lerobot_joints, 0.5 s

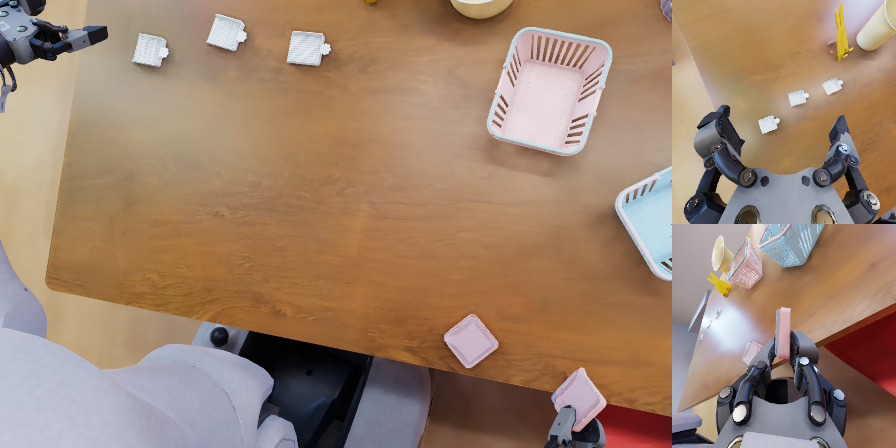R joints -140 -69 121 -88 -26 -47 2, 169 -460 68, 92 18 -36, -7 -80 -59, 17. L joints 84 -85 -117 -117 60 -34 -70, 452 344 238, 77 -23 -59, -26 -97 3, 121. Camera 323 -276 854, -4 26 -97, 35 -90 -26
{"right_j1.pos": -139.5, "right_j2.pos": -68.6, "right_j3.pos": 121.3, "right_j4.pos": -88.1, "right_j5.pos": -25.9, "right_j6.pos": -47.3, "right_j7.pos": 2.4, "right_grip.pos": 14, "left_j1.pos": 83.7, "left_j2.pos": -85.2, "left_j3.pos": -117.4, "left_j4.pos": -116.5, "left_j5.pos": 60.4, "left_j6.pos": -33.9, "left_j7.pos": -69.8, "left_grip.pos": 100}

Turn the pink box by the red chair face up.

{"right_j1.pos": -146.0, "right_j2.pos": -56.7, "right_j3.pos": 111.8, "right_j4.pos": -87.5, "right_j5.pos": 42.7, "right_j6.pos": -33.0, "right_j7.pos": 32.5, "right_grip.pos": 10, "left_j1.pos": 83.7, "left_j2.pos": -85.2, "left_j3.pos": -117.4, "left_j4.pos": -116.5, "left_j5.pos": 60.4, "left_j6.pos": -33.9, "left_j7.pos": -69.8, "left_grip.pos": 100}
